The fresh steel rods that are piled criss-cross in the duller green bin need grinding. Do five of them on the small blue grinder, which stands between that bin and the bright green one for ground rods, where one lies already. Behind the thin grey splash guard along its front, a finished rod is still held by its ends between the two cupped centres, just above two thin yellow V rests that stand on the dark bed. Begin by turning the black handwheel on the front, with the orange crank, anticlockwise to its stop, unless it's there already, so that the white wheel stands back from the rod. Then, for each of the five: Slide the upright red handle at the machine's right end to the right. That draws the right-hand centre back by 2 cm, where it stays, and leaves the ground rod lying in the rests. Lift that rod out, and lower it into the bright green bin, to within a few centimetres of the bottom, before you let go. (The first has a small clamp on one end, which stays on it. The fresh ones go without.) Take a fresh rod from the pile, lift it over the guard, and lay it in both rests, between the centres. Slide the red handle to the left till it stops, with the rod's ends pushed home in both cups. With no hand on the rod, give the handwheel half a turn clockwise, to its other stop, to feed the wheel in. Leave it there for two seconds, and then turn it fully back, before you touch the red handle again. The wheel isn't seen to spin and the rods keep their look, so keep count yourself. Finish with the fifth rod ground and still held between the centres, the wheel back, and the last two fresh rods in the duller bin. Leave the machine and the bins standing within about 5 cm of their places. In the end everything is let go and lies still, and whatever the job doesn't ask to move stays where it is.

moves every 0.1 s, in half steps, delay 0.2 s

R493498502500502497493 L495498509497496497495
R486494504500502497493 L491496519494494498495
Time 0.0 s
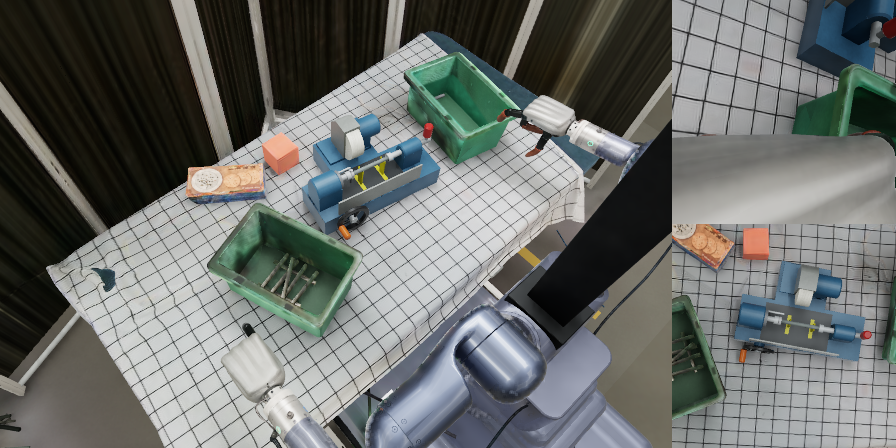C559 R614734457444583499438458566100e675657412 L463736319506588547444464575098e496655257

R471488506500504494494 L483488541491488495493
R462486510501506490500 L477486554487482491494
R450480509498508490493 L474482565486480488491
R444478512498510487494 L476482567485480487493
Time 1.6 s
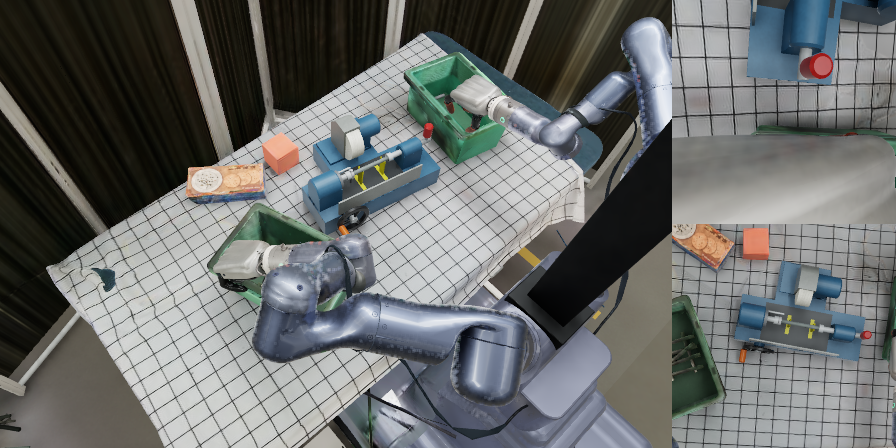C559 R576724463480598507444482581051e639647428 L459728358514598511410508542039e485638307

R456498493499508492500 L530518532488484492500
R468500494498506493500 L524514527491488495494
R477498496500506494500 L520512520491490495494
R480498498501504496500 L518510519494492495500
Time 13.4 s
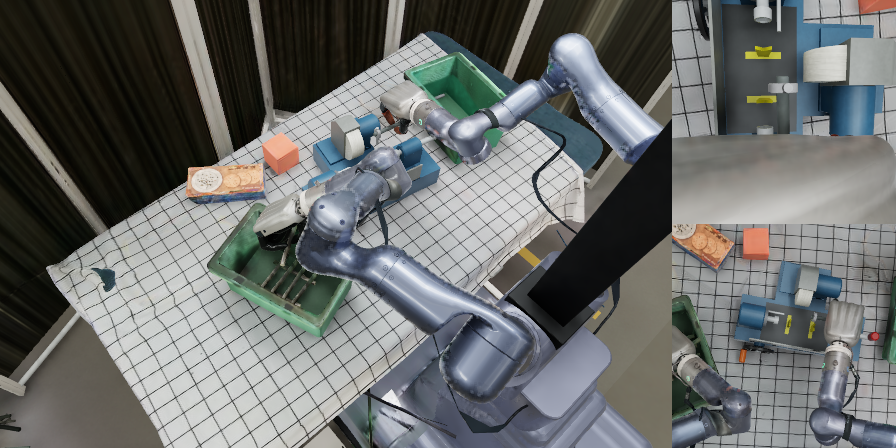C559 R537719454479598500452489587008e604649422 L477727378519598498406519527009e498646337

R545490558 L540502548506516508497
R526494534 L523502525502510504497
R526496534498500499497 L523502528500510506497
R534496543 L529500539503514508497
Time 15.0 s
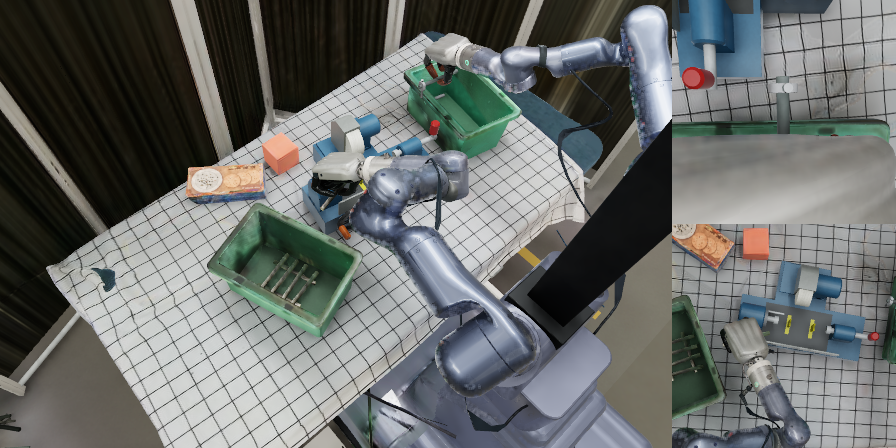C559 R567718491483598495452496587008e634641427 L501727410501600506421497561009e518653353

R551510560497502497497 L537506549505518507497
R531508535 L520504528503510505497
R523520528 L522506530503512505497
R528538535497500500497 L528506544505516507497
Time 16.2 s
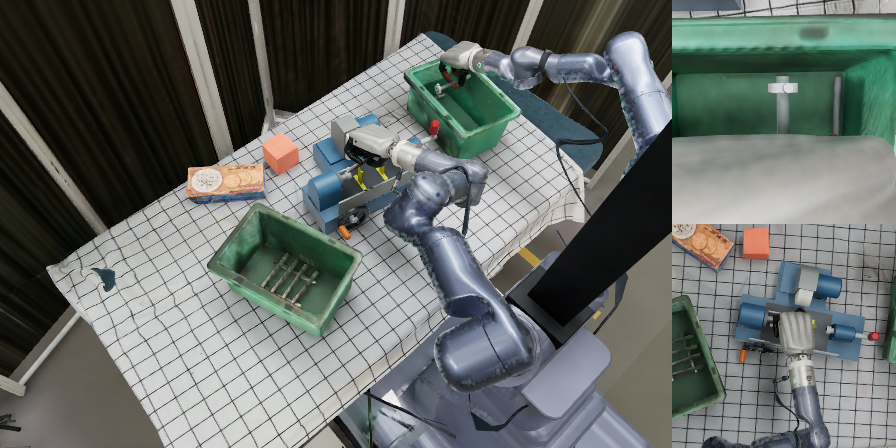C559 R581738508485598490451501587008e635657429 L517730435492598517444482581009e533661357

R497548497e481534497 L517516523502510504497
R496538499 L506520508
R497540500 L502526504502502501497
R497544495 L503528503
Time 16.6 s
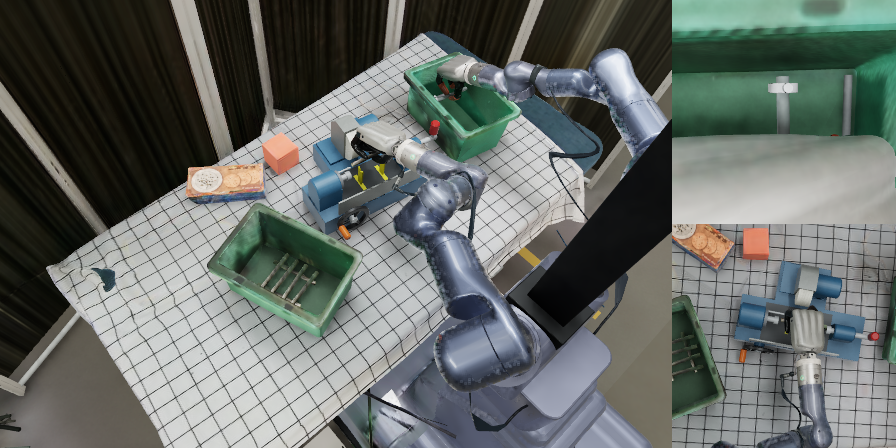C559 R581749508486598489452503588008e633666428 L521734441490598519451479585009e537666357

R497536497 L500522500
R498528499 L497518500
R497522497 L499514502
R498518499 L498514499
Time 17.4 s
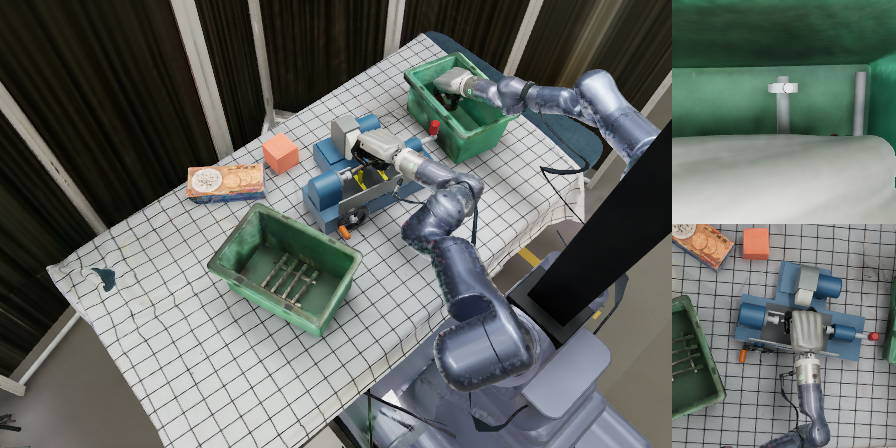C559 R580760508486598489452503587008e629677425 L521741441490597520452478585009e541671356

R497514497 L500510500
R497508497 L500506500
R497502497
hold
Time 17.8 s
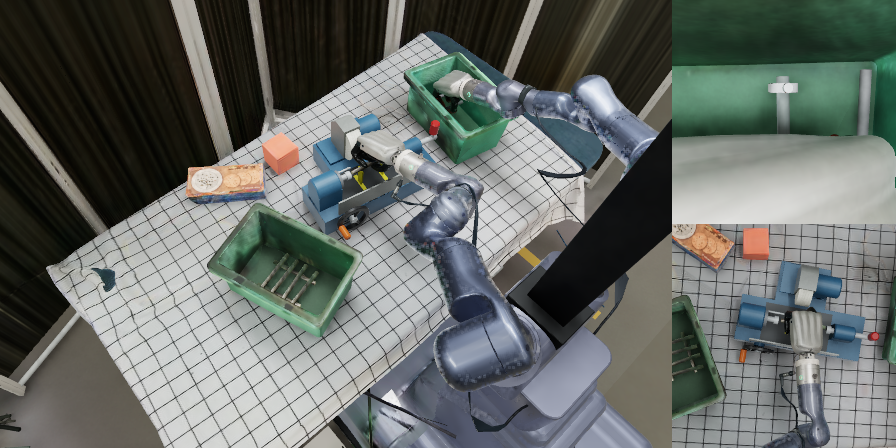C559 R581763508486598489452503587008e628679424 L521742441490597520452478585009e543672356

hold
hold
hold
hold
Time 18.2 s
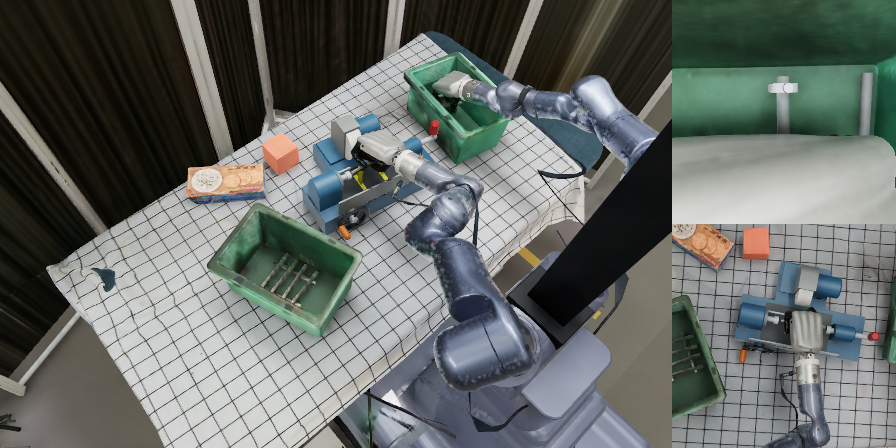C559 R580763508486598489451503587008e628679424 L521742441490597520452478585009e543672356

hold
R500500500500500500524 L500504500500502500527
R500500500500500500524 L500504500500502500527
R500500500500500500512 L498502499498500499514
L498502499498500499505
hold
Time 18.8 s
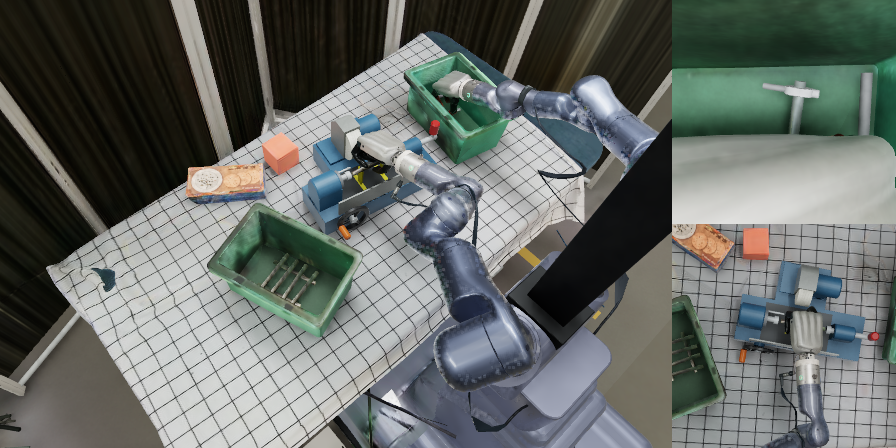C559 R580763508486598489451503587019e628679424 L522743441490597520453478585023e543672356

hold
hold
R504492493 L500484497499502502500
R510482485 L500468494497504503500
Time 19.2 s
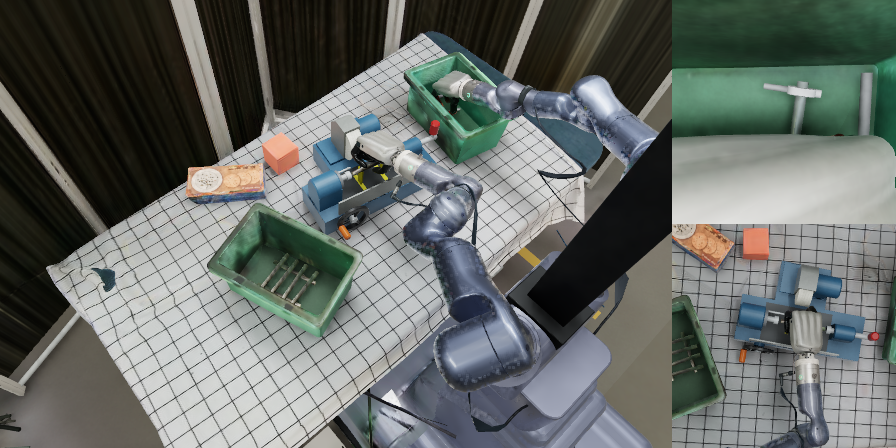C559 R580763508486598489451503587019e630678425 L521743441490598520452478585024e541671356

R517462475500498497505 L496462486494510510500
R521446467498498496505 L498468475488518516500
R515458476 L499480480491514513500
R509458481498502493506 L497486482492512512500
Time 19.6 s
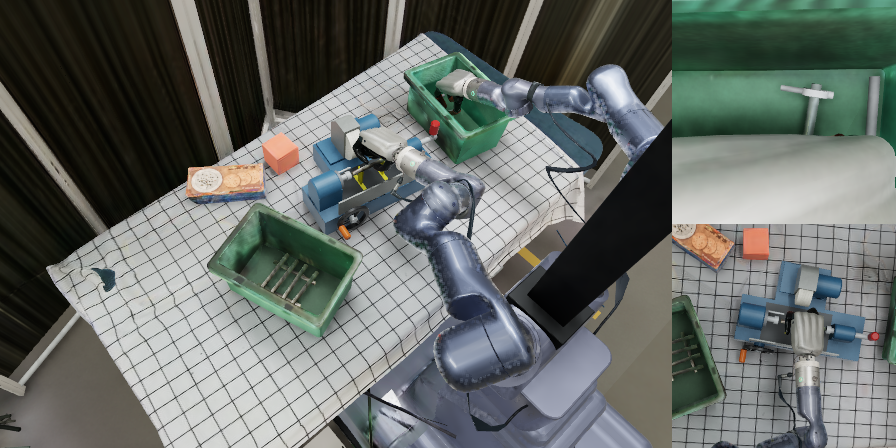C559 R582755503487598488450504587021e635671427 L522737438486598515461480590024e537665357

R501446472498502490505 L500490476488516514500
R494438473498502493500 L500490476487518515500
R494442473498502493506 L499492477490518515505
R492442469499502492506 L498494475488518516500
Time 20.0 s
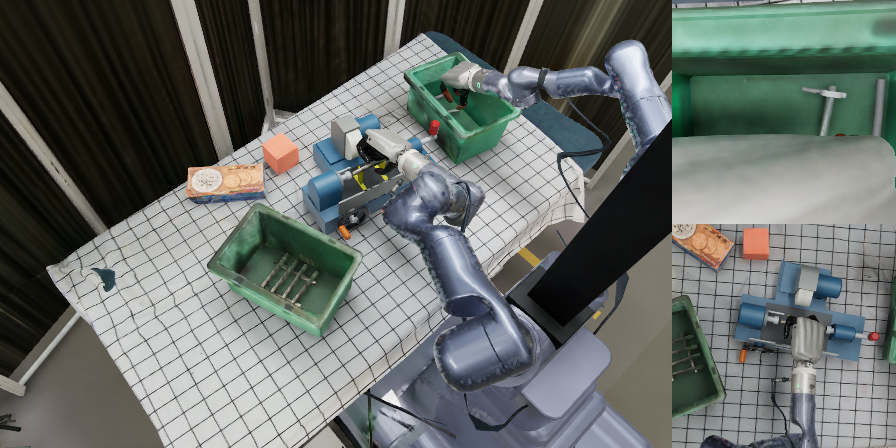C559 R583746499491599487452507587023e638659428 L523735434479597511471484594024e533660358

R488444468499500492505 L498494475488516516500
R483452461501500493507e481446494 L500494476490516515500
R479456455504500495506 L500494476490518515500
R479462455507500495505 L499496477488518514500
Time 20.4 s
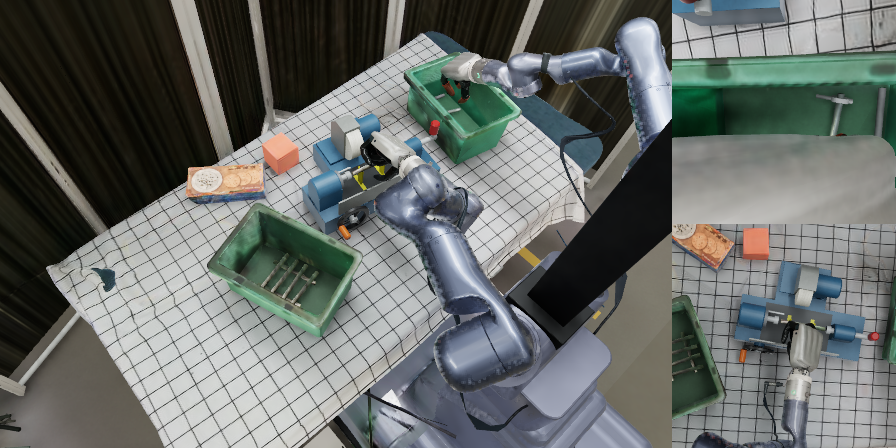C559 R580733492496599487453510588027e635646428 L523734429468595505487490599026e530654357

R474470451508500497506 L497498476488518514500
R464476444511498499506 L498500475488518516500
R462482446510496501505 L497502476490518515500
R464490444513496501506 L499502477488518514505
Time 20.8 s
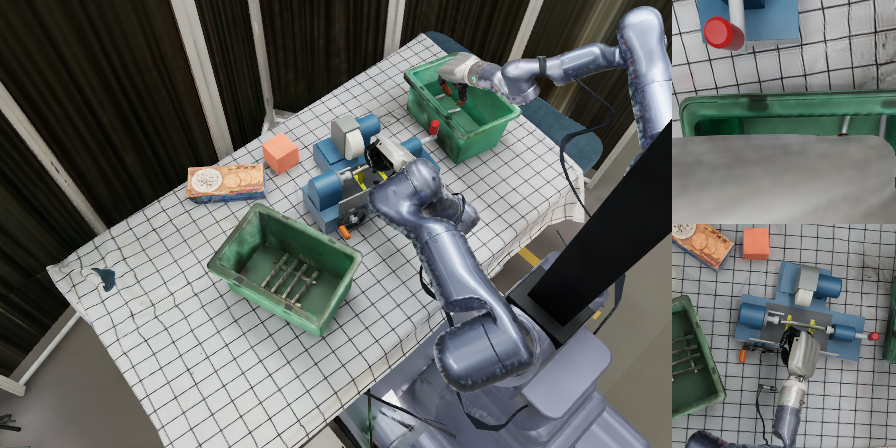C559 R575726481497600493454505588031e631642427 L522734423459591502501498600026e528650357

R462492440514498502506 L496504475487518515505
R462496440513496501505 L497506476490518515500
R468514448511496499505 L495506472487520518500
R470534450511498499505 L493508465484524521500
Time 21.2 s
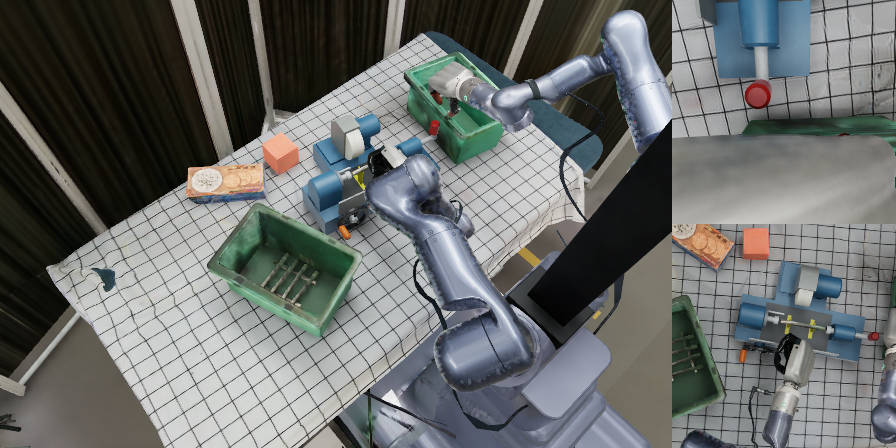C559 R567724470496600502452496588034e624645427 L522735418450586501513507599028e527647356

R484542464506498500500 L493512465482526521500
R493536483 L492514466482528521500
R503518500501500498485 L491516471483528522505
R501508498501500498485 L488518471483526522505
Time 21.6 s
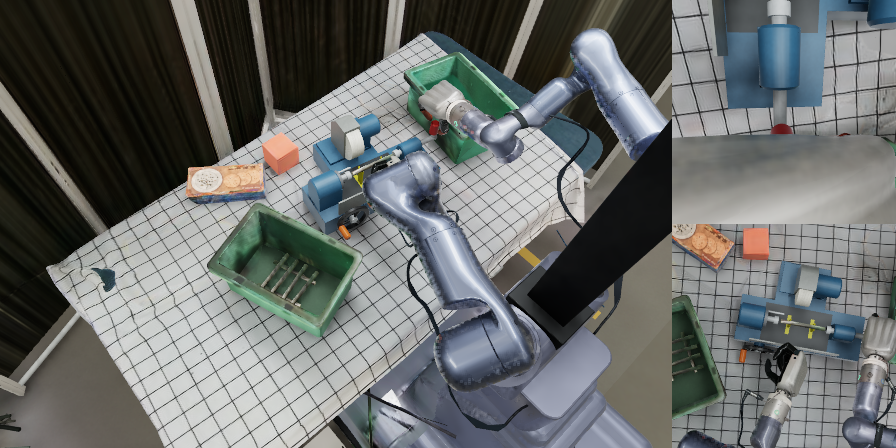C559 R563730463495600507451491587035e616652427 L521737411437578501529523593028e526645356

R500504500500500500486 L490520472482526521500
R500504497498500499492 L489522477482526521500
R500502497498500499492 L486524480482526521500
R500502497498500499492 L485526481483526522500
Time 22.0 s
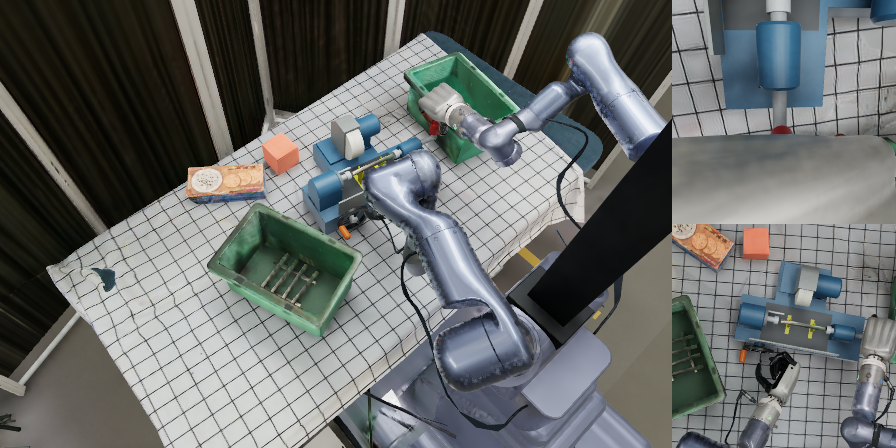C559 R563731463495600508451491587022e616654427 L519742406426567505541540582031e526644356

R491504492500500500492 L485530484483528522505
R484504488 L485532487482528521505
R478502486 L481532488482526521500
R476502485 L481532488483526522500
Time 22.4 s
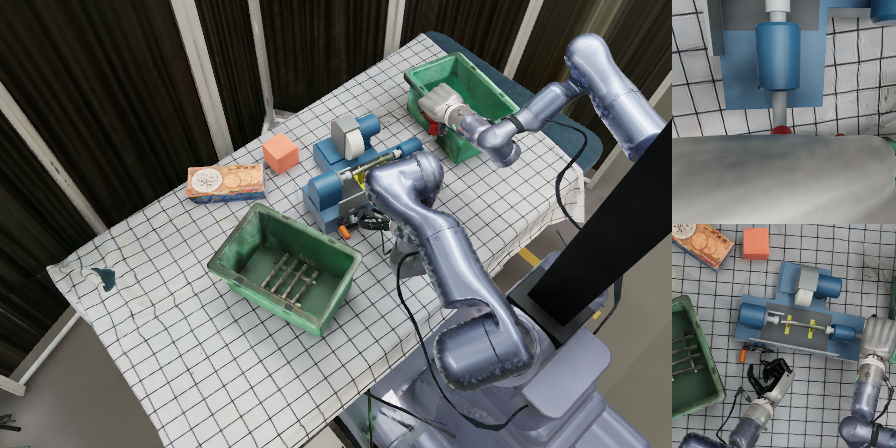C559 R562731462495600508452491587022e614654426 L516748402418556512548557567032e527645356

R478502486 L478532491486522519500
R481502488 L479528497488516514500
R485502490 L480520498491512511500
R485502490 L486514498493510508500
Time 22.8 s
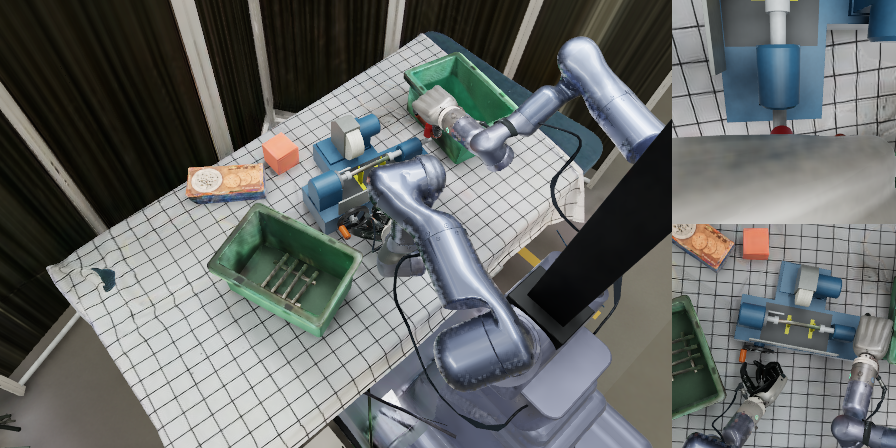C559 R559731461496600508452491587022e611655425 L511755401414546520549570552033e528647357

R485502490 L487512499496506505500
R485502490 L486508501
R485502490 L487508502500502503500
R485502490 L487506502
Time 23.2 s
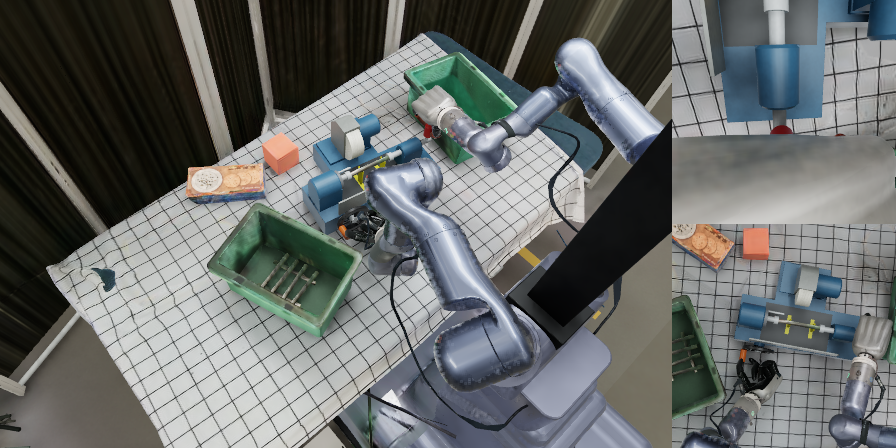C559 R559731461497600509453491588022e610655425 L509757401413544523549573547033e527649357

R485502490 L489506504499502502500
R485502490 L489506504
R485502490 L493504502
R485502490 L497500500
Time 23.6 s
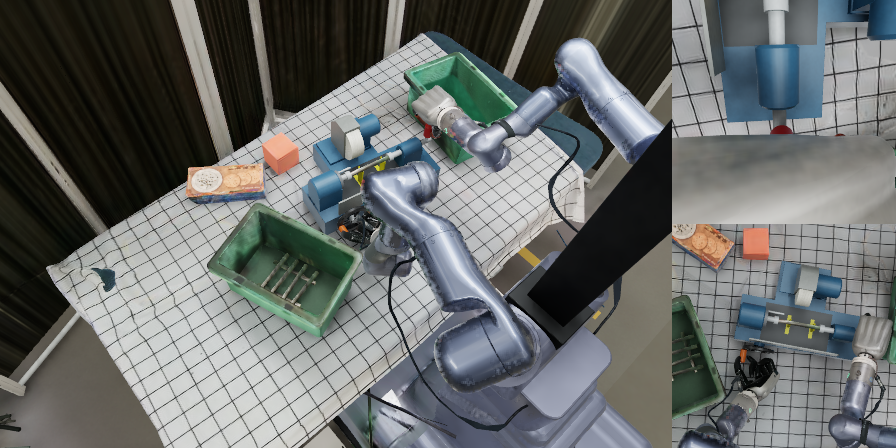C559 R559731461497600509453491588022e610655425 L507758401413543523549574546033e526650356

R485502490 L500500500
R485502490
R485502490
R485502490
R485502490
R485502490
R485502490
R495502496499496502526 L499500502499500502485
R504502501499496502526 L499498502499500502485
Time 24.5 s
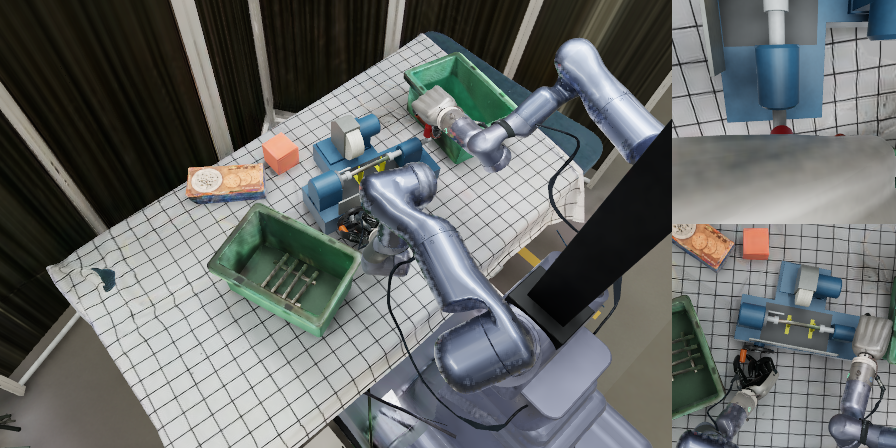C559 R559731461497600509453491588022e610655425 L506759401413543523549574547033e526650356

R504502501497496500513 L500498500500500500485
R507502504 L500498500500500500492
L500498500500500500493
R503502497 L498498499500500500494
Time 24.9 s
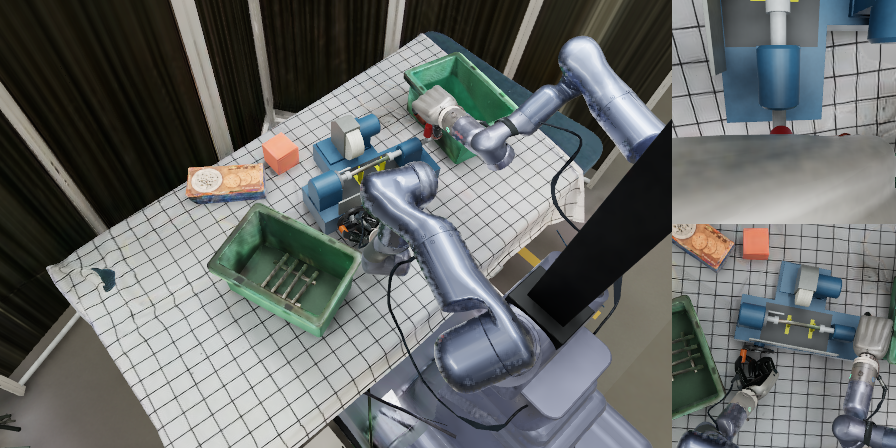C559 R559731461495600508451491587035e612655426 L506758401413543523549574546018e526650356

L500488500500500500488
L502480501500500500488
L507474504500500500488
L512470508
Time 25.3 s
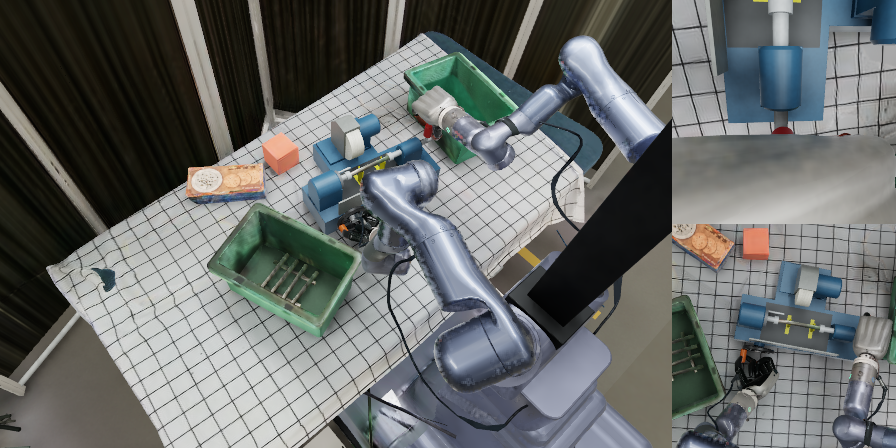C559 R559731461496600507451492587035e612654426 L506756401413543524549574546018e526647356

L519470512
L527472515
L534480519
L537488522
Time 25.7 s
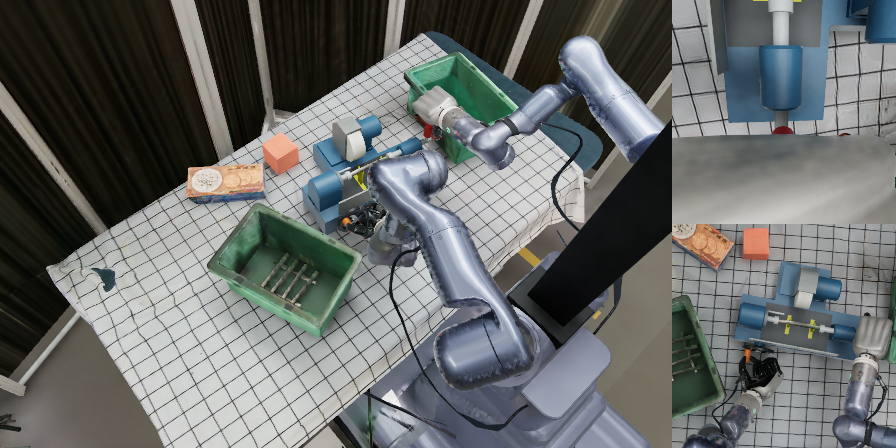C559 R559731461496600507451492587035e612654426 L510751403413543523548574546018e530642357

L541500523
L544508525
L538520520
L525524514
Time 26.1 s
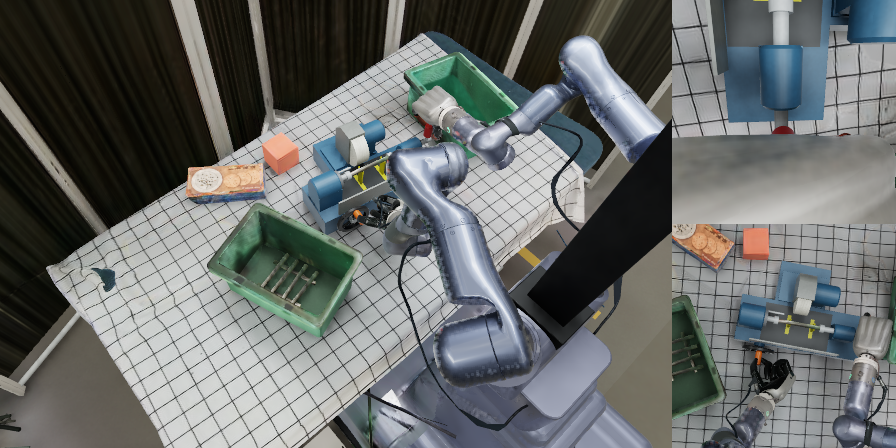C559 R559731461496600507451492587035e612654426 L518750408413543523549574546018e536641358

L515518508
L509516505
L507518504
L506518502
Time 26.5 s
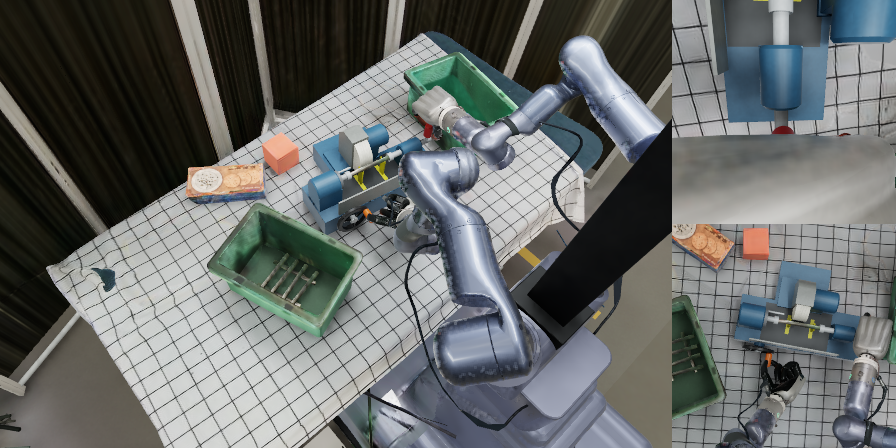C559 R559731461496600507451492587036e612654426 L522754410413543524549574546018e540645359

L504514501
L502514501
L500514500
L500514500
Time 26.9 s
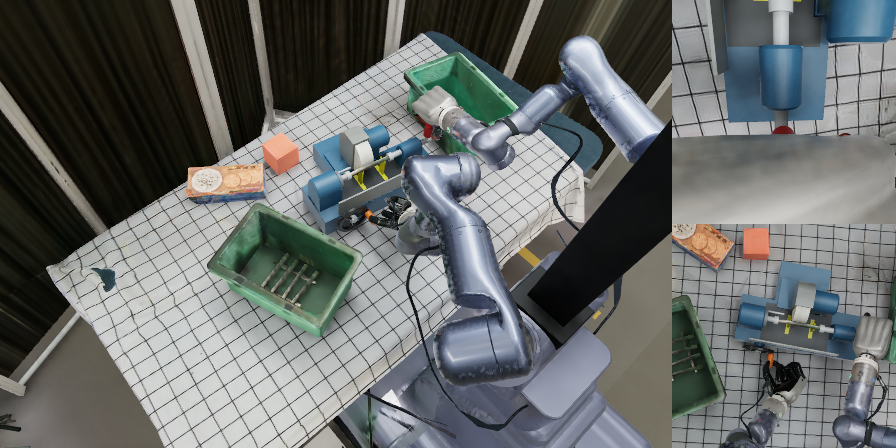C559 R559731461496600507451492587036e612654426 L523757410413543524549574546018e541648359

L500514500
L500510500
L500504500
L500500500
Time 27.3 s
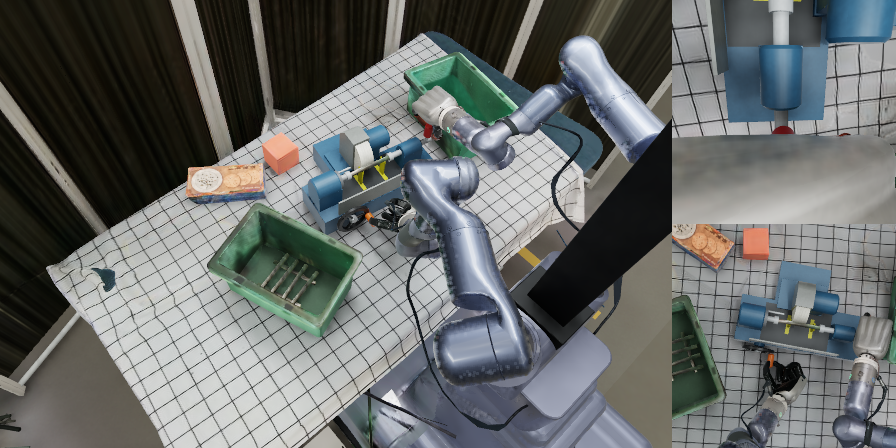C559 R559731461496600507451492587036e612654426 L523758410413543524549574546018e541650359

L500500500
L500492500
L500492500
L500496500
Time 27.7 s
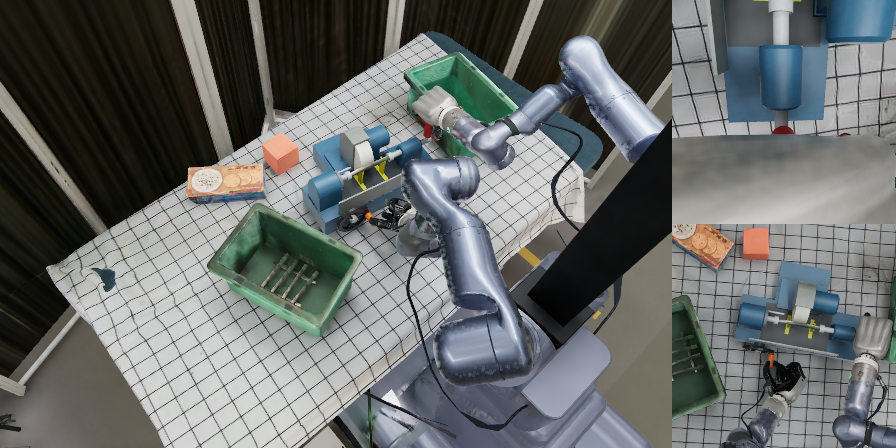C559 R559731461496600507451492587036e612654426 L523758410413543524549574546018e542649359

hold
hold
L500502500
L500504500
L501504498
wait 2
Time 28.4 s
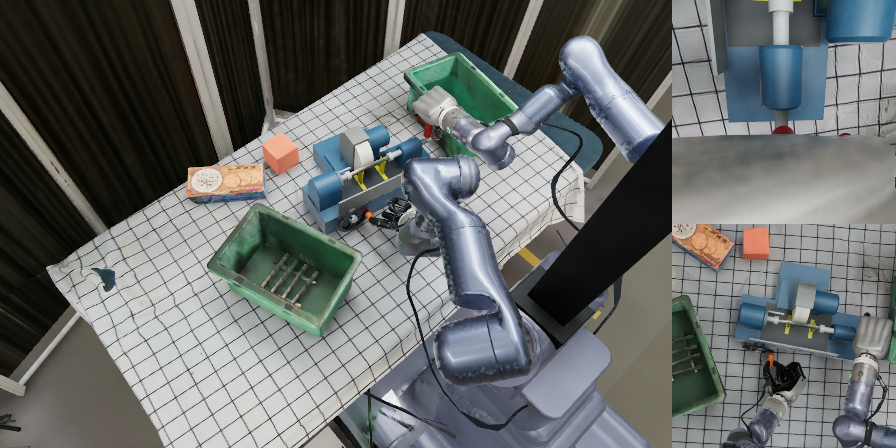C559 R559731461496600507451492587036e612654426 L523758410413543524549574546018e542649359

hold
L500506500
L500508500
L500504500
L500502500
hold
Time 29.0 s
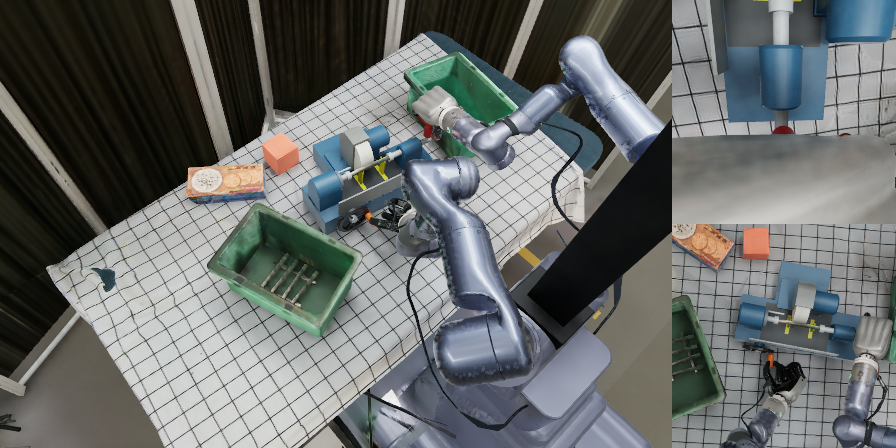C559 R559731461496600507451492587036e612654426 L523759410413543524549574546018e542650359

hold
hold
hold
hold
hold
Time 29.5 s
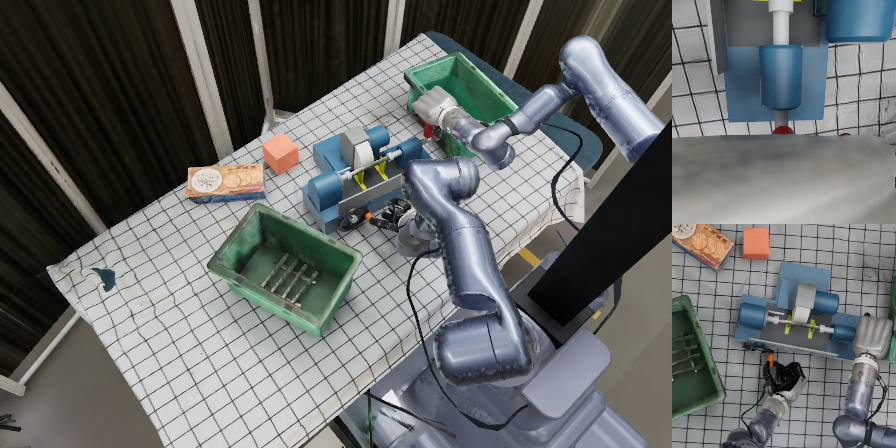C559 R559731461496600507451492587036e612654426 L523759410413543524549574546018e542650359

hold
hold
hold
hold
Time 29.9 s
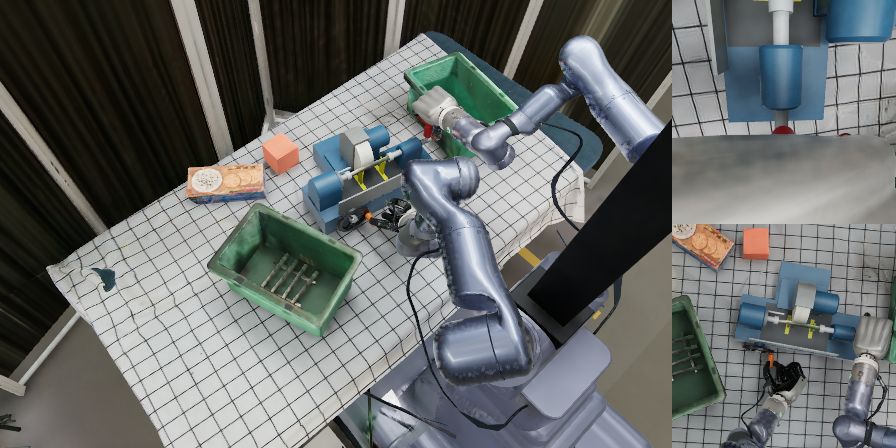C559 R559731461496600507451492587036e612654426 L523759410413543524549574546018e542650359

hold
hold
hold
hold
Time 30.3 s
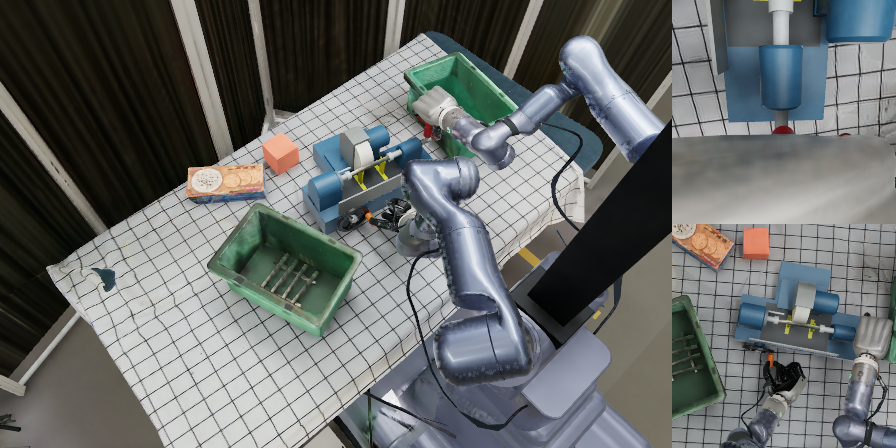C559 R559731461496600507451492587036e612654426 L523759410413543524549574546018e542650359

hold
hold
hold
hold
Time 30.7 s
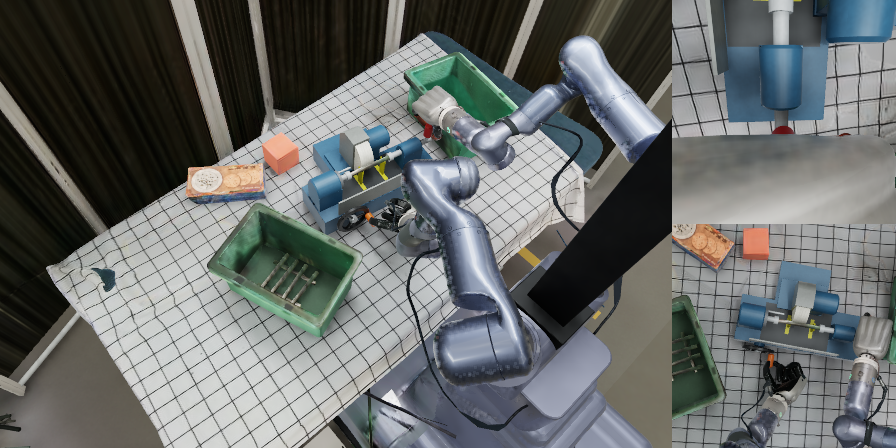C559 R559731461496600507451492587036e612654426 L523759410413543524549574546018e542650359

hold
hold
hold
L498488499
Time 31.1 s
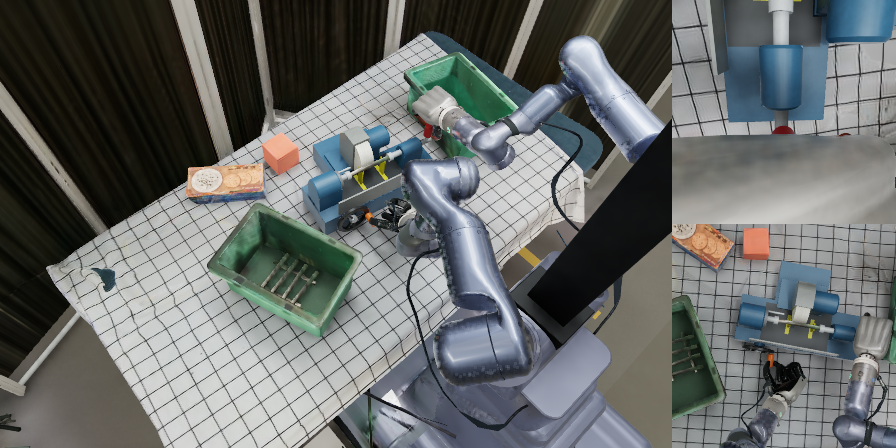C559 R559731461496600507451492587036e612654426 L523759410413543524549574546018e542649359

L497476497
L492470493
L487470491
L479472487
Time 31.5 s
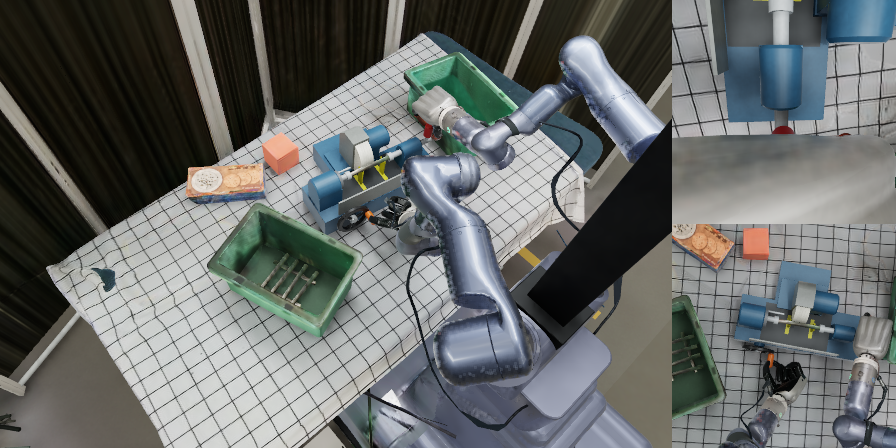C559 R559731461496600507451492587036e612654426 L522755410413543524549574546018e540646359

L475474483
L469482481
L465488480
L463498478
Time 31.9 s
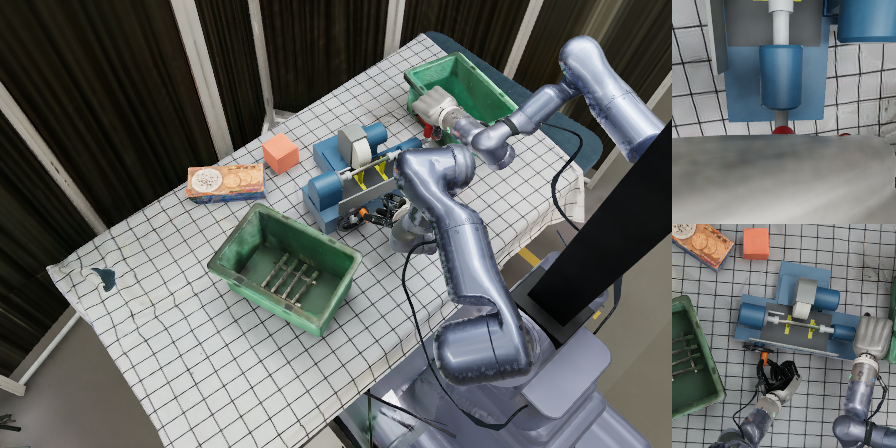C559 R559731461496600507451492587036e612654426 L517750407413543524549574546018e536641358

L462506477
L465518480
L469524481
L482516490
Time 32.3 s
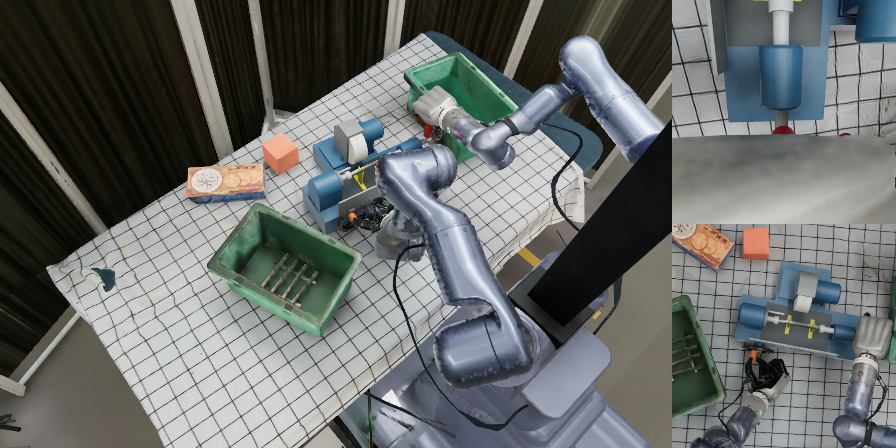C559 R559731461496600507451492587036e612654426 L510750403413543524549574546018e530642357

L490516494
L490520494
L492518493
L495512496
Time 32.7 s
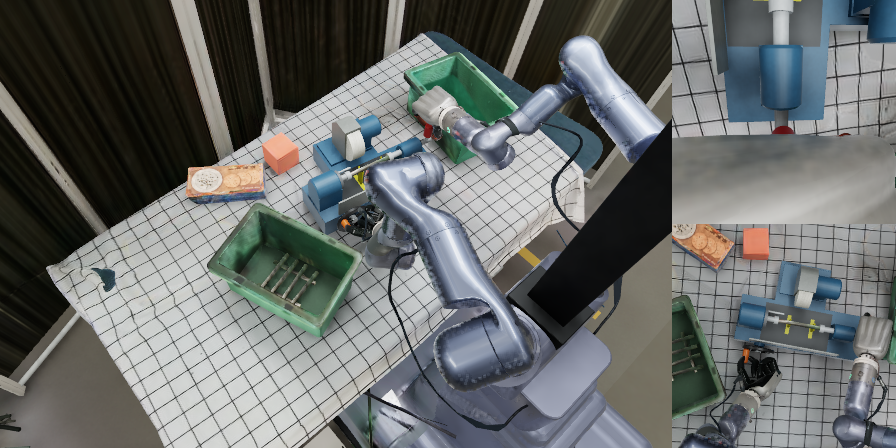C559 R559731461496600507451492587036e612654426 L507754402413543524549574546018e527645356

L497512497
L497514497
L498514499
L498514499
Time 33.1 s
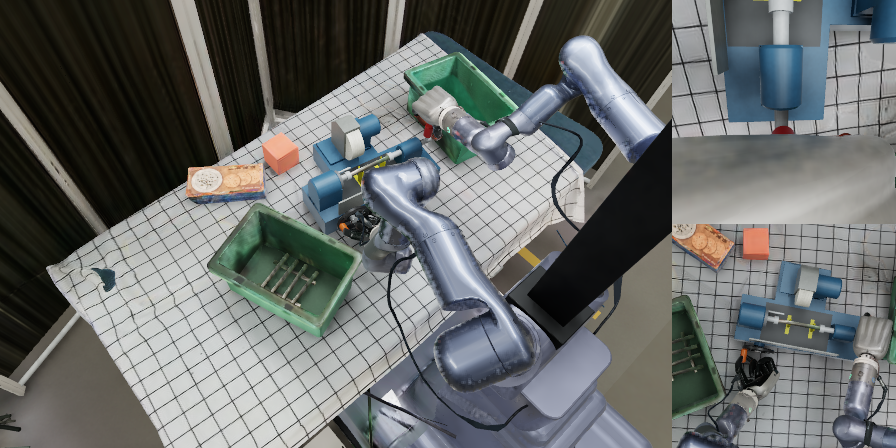C559 R559731461496600507451492587036e612654426 L506757401413543523549574546018e526648356

L498510499
L500504500
hold
hold
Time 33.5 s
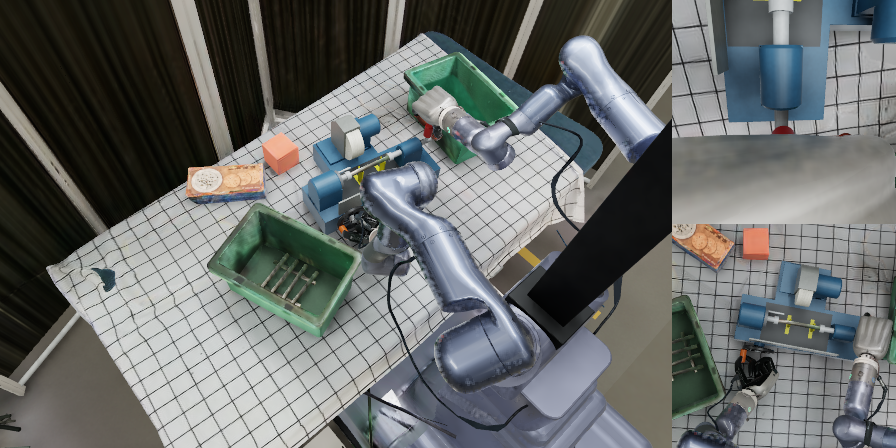C559 R559731461496600507451492587036e612654426 L506758401413543523549574546018e526650356

hold
L500502500
L500504500
L500502500
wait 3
R500500500500500500485 L500502500500500500528
R502500501500500500485 L500502500500500500528
R502500501500500500485 L500502500500500500515
R502500501500500500492 L500500500500500500505
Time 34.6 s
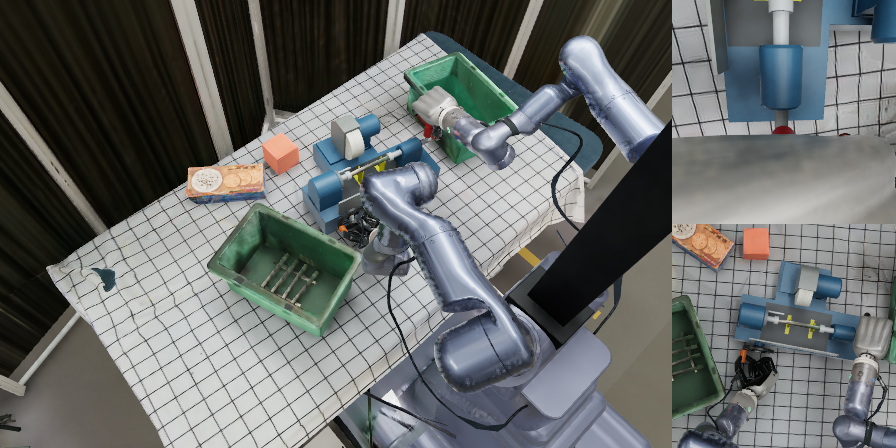C559 R559731461496600507451492587027e612654426 L506759401413543523549574546032e526650356

R502502501500500500491 L512490495501498498496
R502502501500500500492 L524482491503496497500
R512502508500500500492 L524468494508484494500
R522502514500500500492 L515460495511474491500
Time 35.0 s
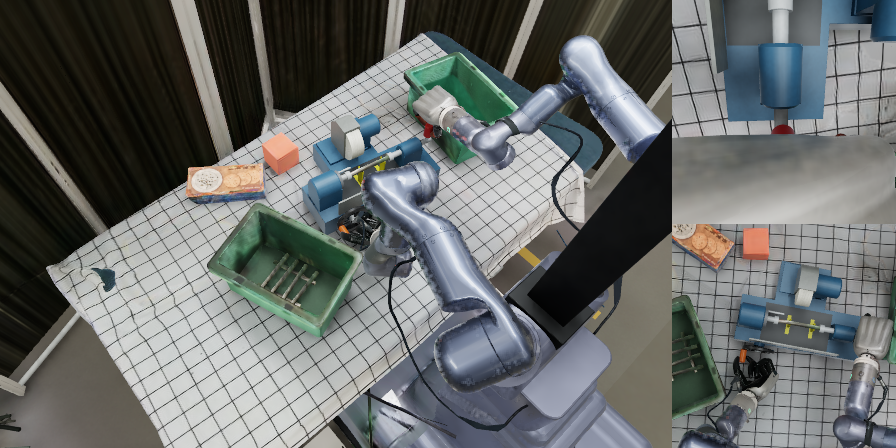C559 R559731461496600507451492587022e613654426 L508758400413544522549573547033e527649357

R528500517 L507460498512470489500
R528500517 L500462497513468488500
R518502510 L497462497515468486500
R510502506 L497462497515468486500
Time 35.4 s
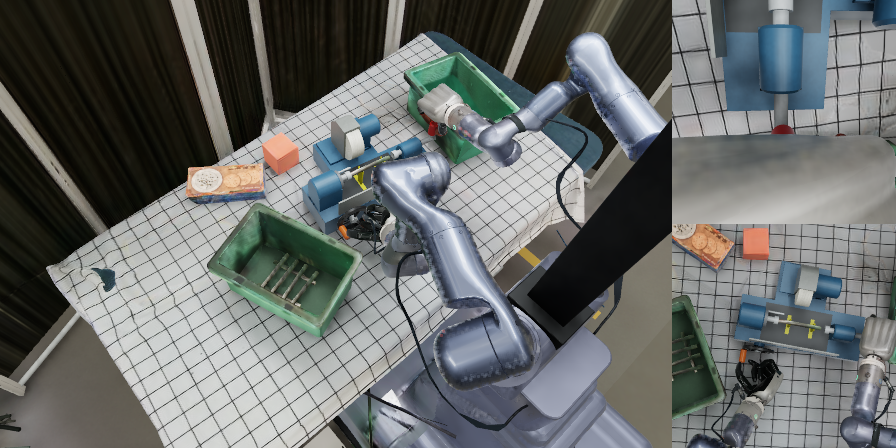C559 R563731463495600507450492586022e616653427 L510750398413549507542565563033e530644357

R507502504501502498526 L496464499515468489500
R505502504501502498526 L496464499515468489500
R503494503501502498506 L493466496513468488500
R498488499 L491466495513468488500
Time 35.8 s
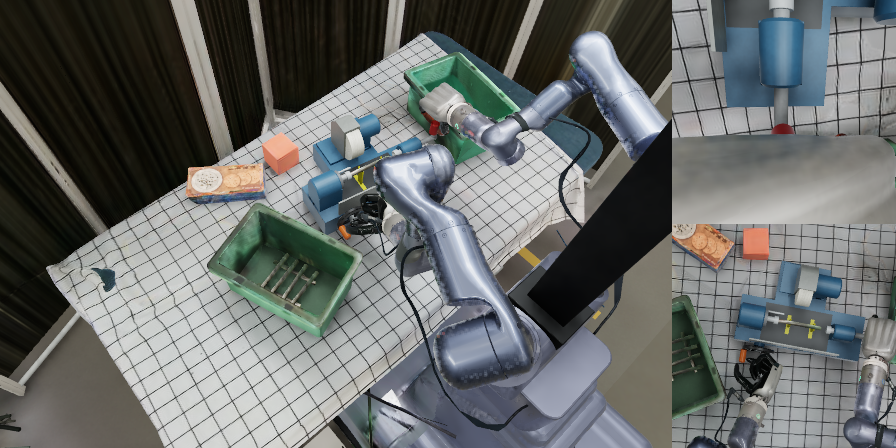C559 R564731464496600507451491587034e617653427 L508743397418557492530555578033e530640357

R488474495 L488468495513468488500
R482466490500500503500 L487470494513468488500
R465476480502500507500 L483472493515468486500
R451490471502500507500 L481476491515468486500
